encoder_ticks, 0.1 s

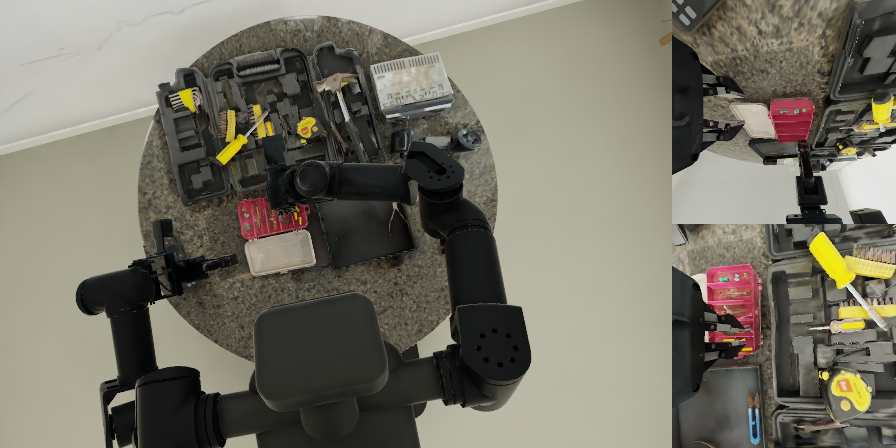R joints -57 -11 95 -75 -143 19 -71, 360 46 71, 0 1 -100, 0 -100 -1, 14. L joints 17 27 11 -110 39 89 -38, 236 221 73, 8 -74 -66, -6 -67 74, 38. Camera 194 -41 1270, 7 -2 -100, -18 -98 0
1396,1919,3129,1190,425,2263,1245,14,2239,2353,2176,800,2494,3063,1618,38

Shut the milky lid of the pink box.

1381,1920,3150,1187,410,2253,1256,14,2215,2368,2148,837,2515,3064,1626,38
